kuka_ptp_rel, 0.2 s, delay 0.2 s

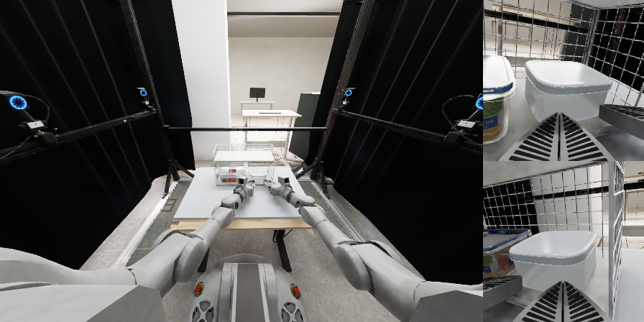R joints -47 -9 -6 -48 10 4 28, 629 -127 39, 86 46 -24, 44 -89 -11, 0. L joints 44 -7 16 -40 -6 -8 -9, 625 -48 35, 88 -42 -24, -40 -91 12, 0. Base. Camera -123 26 621, 87 1 -49, 1 -100 0

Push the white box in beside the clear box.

R: PTP_REL {A1 0.00, A2 0.00, A3 0.00, A4 -0.09, A5 0.00, A6 0.00, A7 0.00}
L: PTP_REL {A1 -0.06, A2 -0.04, A3 0.00, A4 0.14, A5 0.00, A6 -0.07, A7 0.00}
